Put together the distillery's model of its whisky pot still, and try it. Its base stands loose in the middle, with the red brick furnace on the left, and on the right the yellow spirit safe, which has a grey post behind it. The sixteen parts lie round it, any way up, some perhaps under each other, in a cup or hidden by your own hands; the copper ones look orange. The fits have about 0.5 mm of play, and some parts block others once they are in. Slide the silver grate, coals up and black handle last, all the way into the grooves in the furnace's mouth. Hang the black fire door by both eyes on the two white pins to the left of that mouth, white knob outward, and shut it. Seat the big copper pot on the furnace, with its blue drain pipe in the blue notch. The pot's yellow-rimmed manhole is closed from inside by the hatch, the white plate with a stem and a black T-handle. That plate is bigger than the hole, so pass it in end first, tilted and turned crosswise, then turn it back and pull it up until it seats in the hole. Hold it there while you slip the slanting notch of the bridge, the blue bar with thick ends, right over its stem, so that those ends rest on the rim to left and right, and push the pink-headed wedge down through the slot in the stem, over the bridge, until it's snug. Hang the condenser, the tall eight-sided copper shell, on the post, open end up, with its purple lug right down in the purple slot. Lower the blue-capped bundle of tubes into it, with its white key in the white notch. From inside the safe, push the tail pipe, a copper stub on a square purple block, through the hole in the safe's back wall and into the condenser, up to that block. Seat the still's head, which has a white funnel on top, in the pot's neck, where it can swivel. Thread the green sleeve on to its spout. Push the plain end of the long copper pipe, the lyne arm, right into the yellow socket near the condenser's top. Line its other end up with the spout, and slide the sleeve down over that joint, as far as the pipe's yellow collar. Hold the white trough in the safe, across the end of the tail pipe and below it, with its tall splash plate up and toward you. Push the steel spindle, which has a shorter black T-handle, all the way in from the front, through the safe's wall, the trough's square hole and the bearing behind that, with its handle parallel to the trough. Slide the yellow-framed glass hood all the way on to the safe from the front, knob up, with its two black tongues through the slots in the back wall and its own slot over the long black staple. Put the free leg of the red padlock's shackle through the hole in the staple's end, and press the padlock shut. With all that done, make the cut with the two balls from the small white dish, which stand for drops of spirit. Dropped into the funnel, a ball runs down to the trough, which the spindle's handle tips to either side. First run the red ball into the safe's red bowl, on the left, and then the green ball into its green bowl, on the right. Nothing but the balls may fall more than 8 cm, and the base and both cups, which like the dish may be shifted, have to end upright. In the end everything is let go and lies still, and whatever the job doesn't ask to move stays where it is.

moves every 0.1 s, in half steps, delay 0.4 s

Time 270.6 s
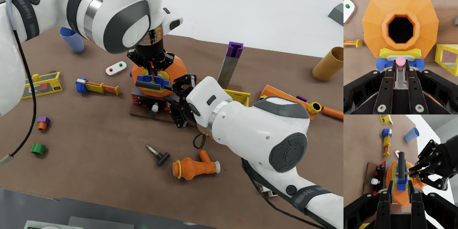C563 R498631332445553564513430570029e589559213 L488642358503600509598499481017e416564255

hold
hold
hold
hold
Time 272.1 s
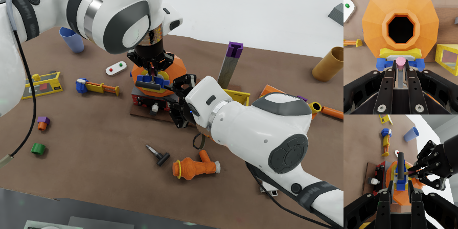C563 R498629332446553565514430570029e590559213 L488643358503600508598499481017e416564255

L494534465
L494534467
L492534467
L492534467
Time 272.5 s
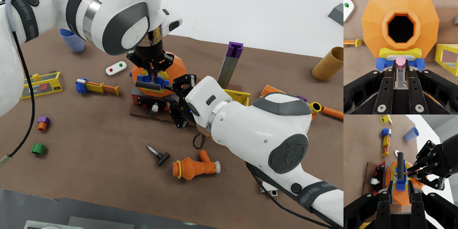C563 R498629332446553565514430570029e590559213 L488643357503600509598498481017e415564255

L492534467
L492534467
L492534467
L492534467
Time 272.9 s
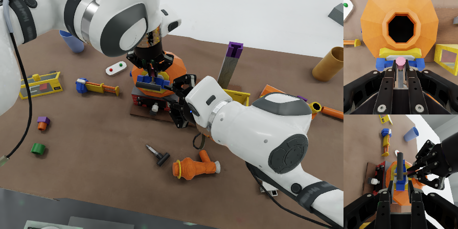C563 R498629332446553565514430570029e590559213 L488643357505599509598497481017e414564254

L492534467
L494526477
L497518484500500502490
L499508492
L500500500
hold
hold
hold
hold
L500500500500500500514
L500500500500500500510
L500500500500500500510
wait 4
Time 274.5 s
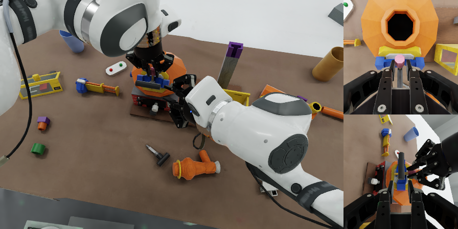C563 R498629332446553565514430570029e590559213 L487643357504600509598497481026e414564254

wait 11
R510498512502504498500 L500492498
R521496527501510496500 L500480498
R542494549504518489500 L495462497
R557492565503526485500 L491446494
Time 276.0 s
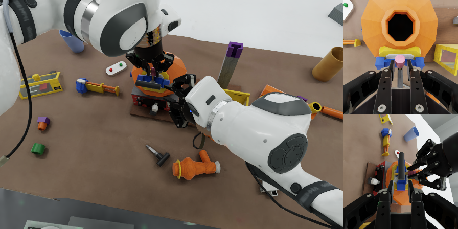C563 R497630332446553565514430570029e590559213 L488643357505599509598497481026e414564254

R549492556504522487500 L488450490
R552490553501522486540 L473448485498500498500
R563492554501524486540 L458450481497500496500
R569492557501526484540 L445450479
R577492555499528482540 L425454477495502495500
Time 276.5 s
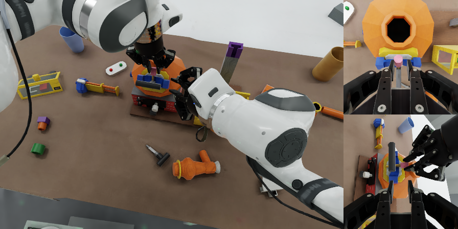C563 R503629339453554570517428567029e590559213 L489639358505599510598497481026e414564254

R583490554497528482530 L408460474497502494500
R585492552496528480518 L395468472497504494500
R589496545492526481505 L385476470497506492500
R593500542491526481500 L382482467497508492500
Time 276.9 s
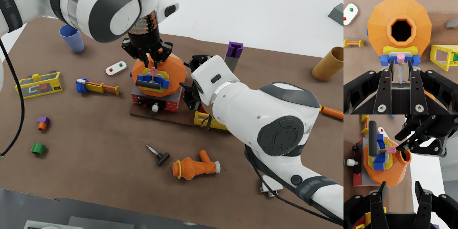C563 R511627348465556576520426564060e591559214 L486632358507599510598495482026e411563253

R596502537489526482500 L380484465497508492500
R599506533487526482500 L382486465499508492500
R601510528482526481500 L384486464499508492500
R602512524480524481500 L386486464499508492500
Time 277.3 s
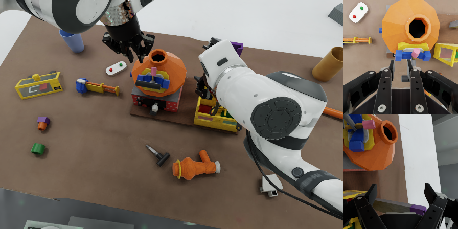C563 R523625356481558579523424561084e591559214 L474628358511599509598491484026e402561250

R601518520477522484500 L388486464499508492500e415502444
R603522516475522484500 L388486465499508492500e421504443
R602526512473522485500 L390486465501508494500
R601530508471520487500 L400484463501508494500
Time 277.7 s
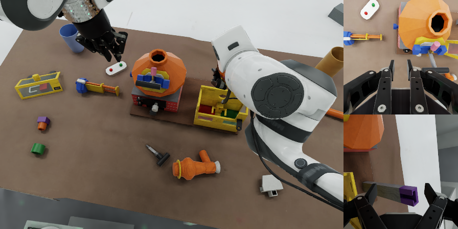C563 R538625362497562578526425561084e591559214 L459626357515599508598487484026e391560246

R598534502467520488500 L408484462501508494500
R595536499466518490500 L412486463501508494500
R595540495464516492500 L416490464501508494500
R592544491460516495500 L421492468501508496500
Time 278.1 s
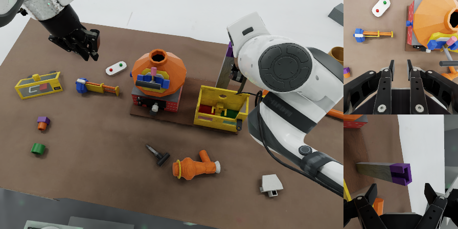C563 R553625366511569572529429564084e591559215 L444624356519598507597482483026e383560241

R583544489461514497500 L429494468501508496500
R581550487459512499500 L442494470500508498500
R578556484458510504500 L450496470500508498500
R568554484460508505500 L460496471502508500500
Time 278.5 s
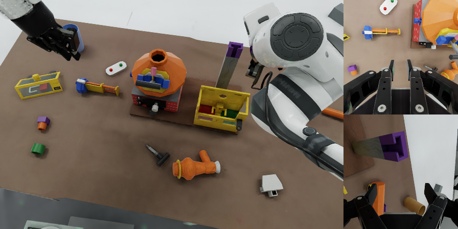C563 R568628366522577560533436569084e590560217 L432622355523597507596479483026e377561237

R566560484459506509500 L471496473502508500500
R564568482458506514500 L477496474502508500500
R554566482460504515500 L481496475502506500500
R550574485462502517500 L483498475502506502500
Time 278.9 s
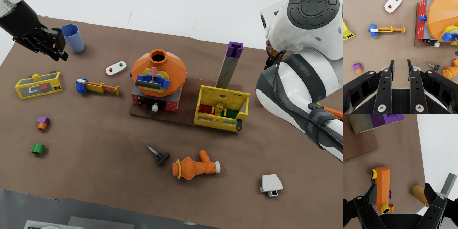C563 R579633366527584547538446575084e589561220 L426622354525597506596477483026e373562235

R544582486463500521500 L484498477502506502500
R540584485464500523500 L484496477502506502500
R536592487468500524500 L488494478
R532596488470498526500 L491494481
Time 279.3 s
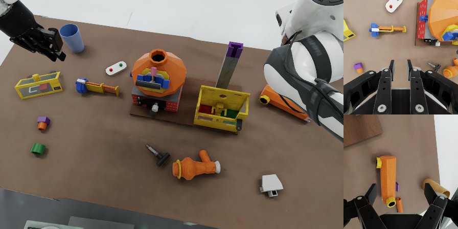C563 R592641364526592529546462580084e587563227 L424622354525597506595476482026e372562234

R524592487472498527500 L496496489
R516594489474496527500 L501498494
R508588490478496526500
R500580490482496526500 L503502504
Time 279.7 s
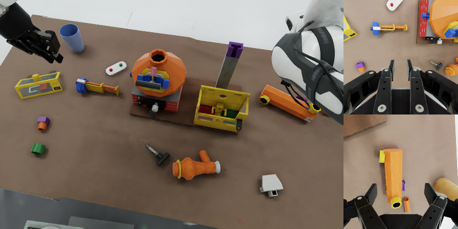C563 R601652364520597516551476583084e586567235 L422622352525597506595477480026e370563233

R494570489484494525500 L501502506
R490558488488494523500 L499502508
R486548488489494520500 L497502509
R483540487491494520500 L497502509
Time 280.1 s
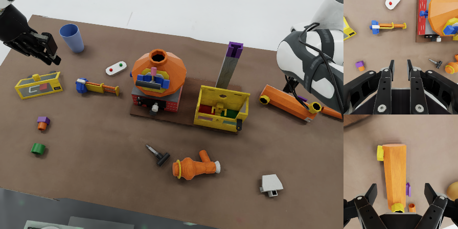C563 R607664364513599507554487583084e586572242 L422621350526596507595476479026e368564231

R482534489491494520500e521508513 L499502508
R482530489493494519500 L499502508
R482530491493494518500 L499502508
R484530491495494517500 L499502508
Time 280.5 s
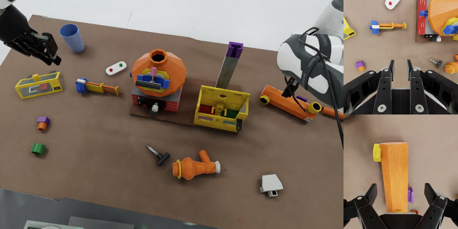C563 R609672364509600503555493583084e587575247 L422621350526596507595476479026e368564231

R482530491495494515500 L501500506
R480526491495494515500 L501496506
R478520492497494515500 L501496504
R479516494497494517500 L500496502
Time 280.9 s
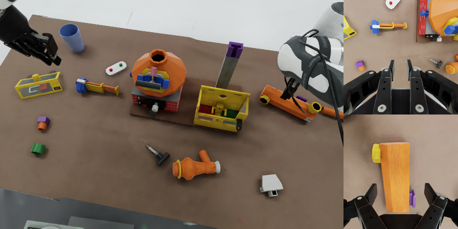C563 R609675364507600502555495583084e588576248 L422621350525597507595477479026e369563231

R479512494497494517500
R479512494497494517500
R480512491497494515500
R484510491496494513500
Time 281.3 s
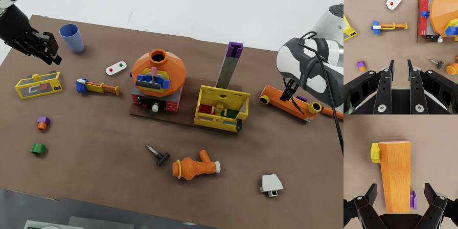C563 R609677363507600500555496583084e588576249 L422621351524597507595477479026e369563232

R488506492497496509500
R492504491497496505500
R495500493
R495498495
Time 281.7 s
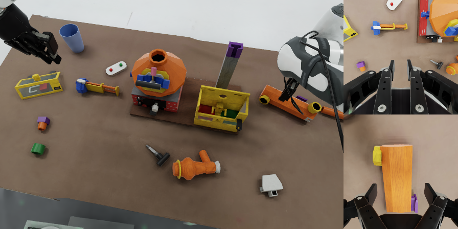C563 R608678363503600501555498584084e589576249 L422621351524597507595477480026e369563232

R498498498
hold
hold
hold
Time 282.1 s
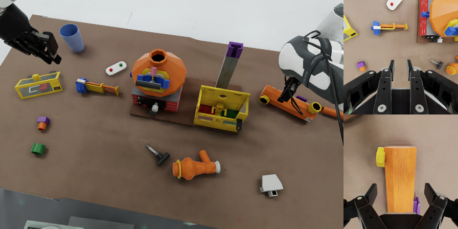C563 R607679363500600499553501585084e589577250 L422621351524597507595477480026e369563232

R502504500
R502512500
R502524500
R502536500
R502546500
R502550502
R503540504
R502536502
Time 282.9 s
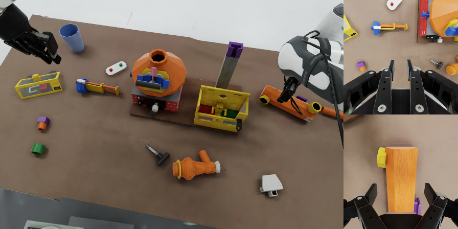C563 R607680362500600499553501585084e589577250 L422621351524597507595477480026e369563232

R502532502
R502530500
R502528500
R502528500
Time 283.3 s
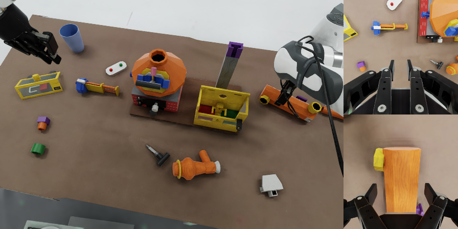C563 R607685362500600497553502585084e589579252 L422621351524597507595477480026e369563232

R502528500
R502526500
R502522500
R502516500
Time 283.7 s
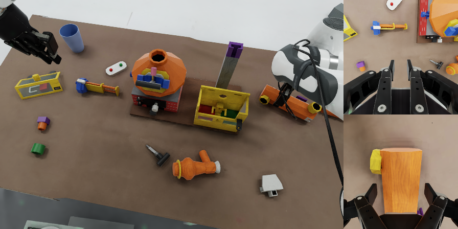C563 R607688363500600497553502585084e588580253 L422621351525597507595477480026e369563232

R502512500
R502510498
R502510498
R501508496
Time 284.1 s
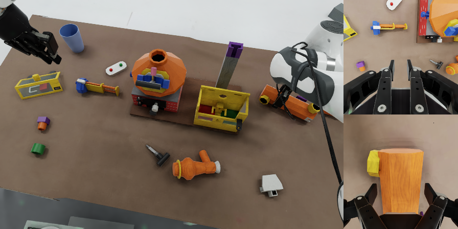C563 R607691363500600497553502585084e588581254 L422621351525597507595477480026e369563232

R501504496
hold
R497496496
R497494496
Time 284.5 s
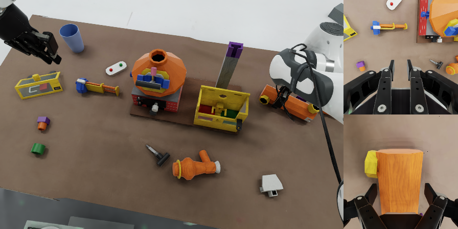C563 R607692363500600498553501585084e588581254 L422621351525597507595477480026e369563232

R497494496
R497494496
R499494496
R500496498
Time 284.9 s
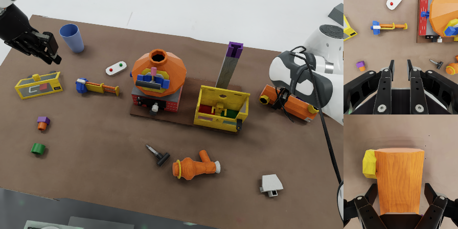C563 R607693363500600499553501585084e588581254 L422621351525597507595477480026e369563232

hold
hold
hold
hold
R500502500500500500460
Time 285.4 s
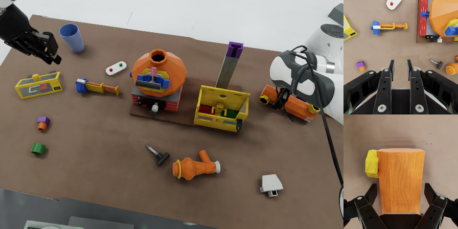C563 R607692363500600499553501585084e588580253 L422621351525597507595477480026e369563232

R500502500500500500460
R500502500500500500460
R500500500500500500460
R500500500500500500460
R500500500500500500460
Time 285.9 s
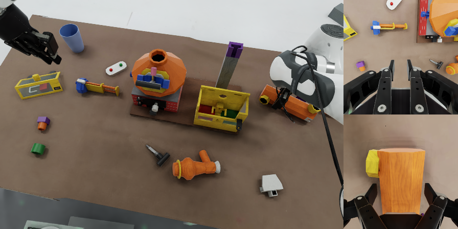C563 R607692362500600499553501585076e589580253 L422621351525597507595477480026e369563232

R500500500500502500460
hold
hold
hold
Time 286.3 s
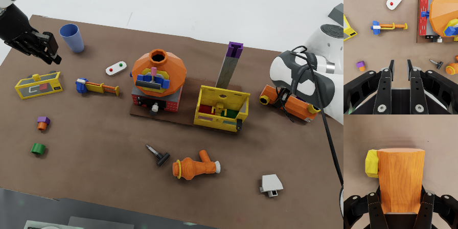C563 R607692362500600499553501585059e589580253 L422621351525597507595477480026e369563232

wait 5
R500486500502500500490
R500470500502498500490
R498442500506490499490
R495416497510482498490
R492398491513470496490
R489390482515462493490
R490406477513464492490
R487410476514462487490
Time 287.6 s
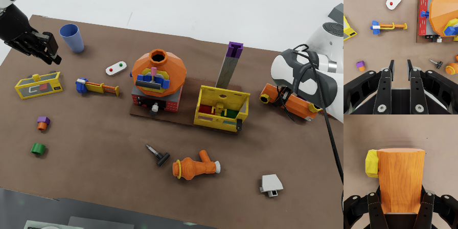C563 R606689363499600501552500585059e589579252 L422621351525597507595477480026e369563232

R486414476516458485490
R486424480514462485490
R482420477516460485490
R479416475517458483490
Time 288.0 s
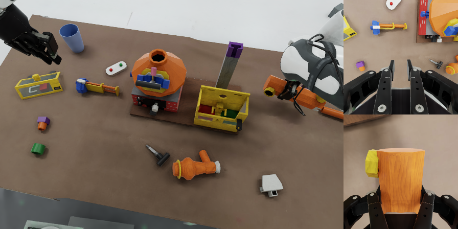C563 R604674363497600508540494591059e590572244 L422621351525597507595477480026e369563232

R484424477515462483490
R472424469517462483490
R465424466517460483490
R468434467515464483490
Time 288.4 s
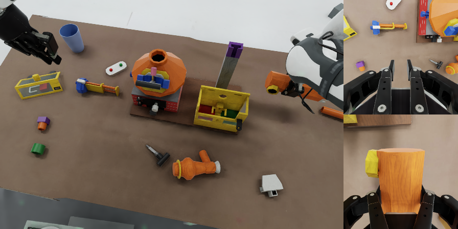C563 R601663361499599515524485596059e591567235 L422621351525597507595477480026e369563232

R458438461517462481490
R454442458519460480490
R456452461517464481490
R449456454517462481490
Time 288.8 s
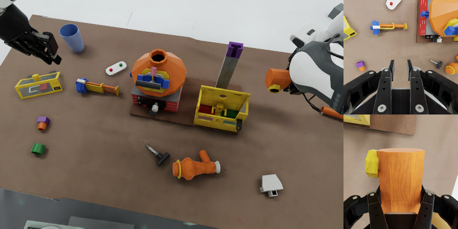C563 R596652358500597523506477597059e593562225 L422621351525597507595477480026e369563232

R445458453518460478490
R450462458516464479490
R443466453518464478490
R440468452518462476490
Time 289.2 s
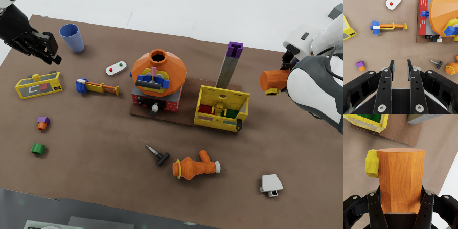C563 R588645352501595530489470595059e595559215 L422621351525597507595477480026e369563232

R448472459518466478490
R443474455518466478490 L509500496
R441474454520464476490 L521498490
R446476459518468478490 L524498487
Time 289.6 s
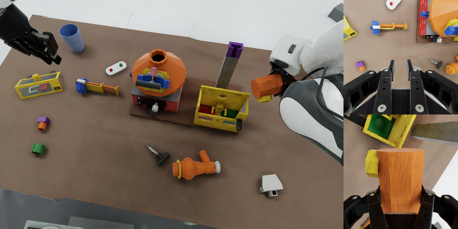C563 R578641346503593537471465589059e597558206 L422621351525597507595477480026e369563232

R441478456518468476490 L545494478500496502540
R437478455520468476490 L559490467502494502540
R444478461518472478490 L561488467502494502540
R442480460518472478490 L568486461504494501534
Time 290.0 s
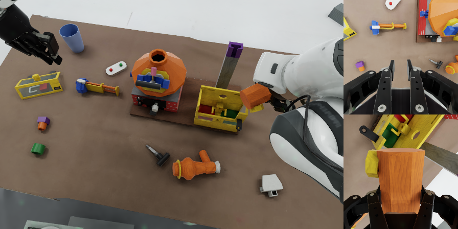C563 R568640339504590544454462580059e598557199 L423621350525597506595477479026e369563232

R442480462520472478490e498504456 L570484459505494503522
R442480462520474478490e496504458 L573484456505494503510
R442480462520474476490 L577482455505492503500
R449480465522474474490 L577482455505492503500
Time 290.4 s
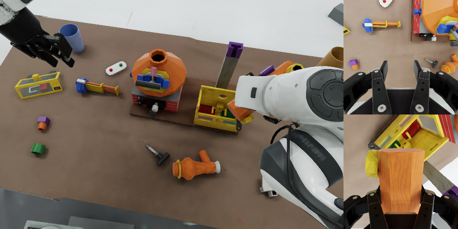C563 R557639332505586551438463569059e599557193 L431620346524597507595478480058e370563231

R450478469522474474490 L579482455505492503500
R470478481519482482490 L553488470505494503500
R468478481519482482490 L555488470505494503500
R464478480521482480490 L559488467505494503500
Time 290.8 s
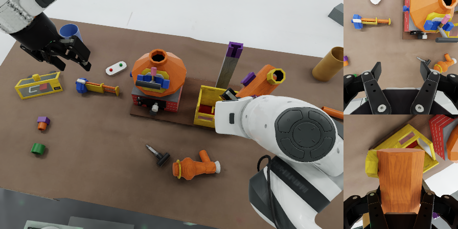C563 R546640325506582557426466557059e598557189 L443617340523597508596478482074e370563229

R453478476522478476490 L570484461505492505500
R464478482517484483490 L553488470503494504500
R464480482517484481490 L558486471503494506500
R464478482518482478490 L560484473503494506500
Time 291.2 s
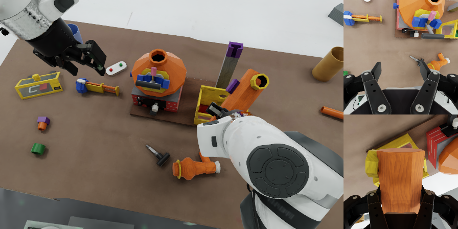C563 R538640320507578562417470547059e598558186 L453614334522597510597479484074e371563228

R455480476522480474490 L573480466503492506500
R469478483519486480490 L559486477503494506500
R467482484518486478490 L563488476503494508500
R465484484520484476490 L567490478501494508500
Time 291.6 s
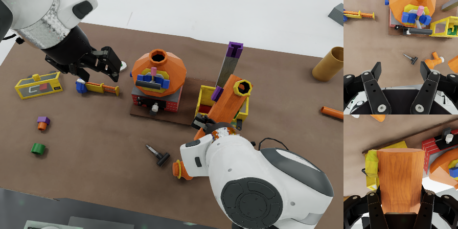C563 R530641315506575566410475536059e596558184 L462611328522597512597480486074e372562227

R454490480522482474490 L579488475501492508500
R465488488519488480490 L563494487500494510500
R462496491518488478490 L569498485500494510500
R460504495518486476490 L574498482500492510500
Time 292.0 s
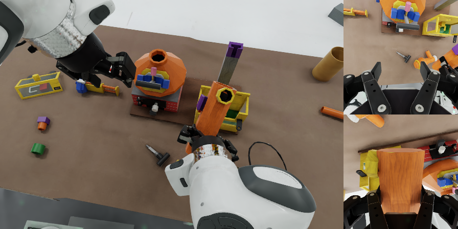C563 R523643309507571571405483526059e595558183 L471608322522597514597480487074e373562227

R452512494520482474490 L585496474500492510500
R446524494518482474490 L594504471500492512500
R446530496518482474490 L597512472500492512500
R454524504516486479490 L582520483500492512500
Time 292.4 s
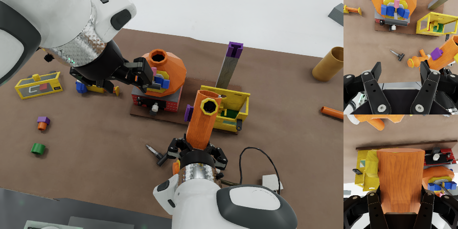C563 R518645304509565575402492518059e593558182 L480605316521596516597480489074e376561228

R459518509515488483490 L571540497502492512500
R462508515514490485490 L558554508502492512500
R465498521512490490490 L547556514502492512500e560494516
R468486524511494494490 L538558519504494509500
